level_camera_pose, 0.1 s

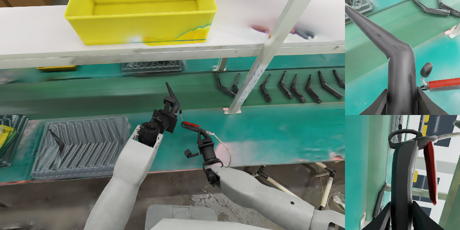R 138 768 329, -21 9 97, -14 -99 6, 25. L -5 662 369, 36 62 70, 89 0 -46, 33. Base. Head 4 60. Camera 894, 0 87 49, 100 0 0
R534692332479509597486401506025 L499666342536562570589500454033 B500500500 E500500

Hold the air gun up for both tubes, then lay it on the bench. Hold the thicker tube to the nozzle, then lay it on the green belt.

R534692332479509597486401506000 L499665342536562570589500454000 B509497492
